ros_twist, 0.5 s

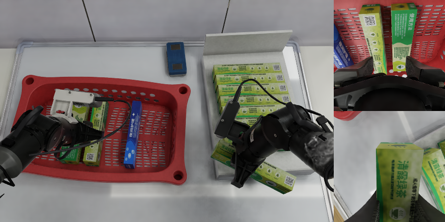R 227 -167 146, 5 16 -99, 88 -47 -3, 26. L 318 213 120, 37 -3 -93, 15 99 3, 54. Camera 7 0 868, 43 -1 -90, -3 -100 0

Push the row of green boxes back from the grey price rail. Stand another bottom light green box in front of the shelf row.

right_twist: {linear: {x: 0.005, y: -0.029, z: -0.024}, angular: {x: -0.06, y: -0.01, z: 0.44}}
right_gripper: {position: 0.009}
left_twist: {linear: {x: 0.010, y: 0.047, z: -0.045}, angular: {x: -0.01, y: 0.00, z: 0.06}}
left_gripper: {position: 0.054}
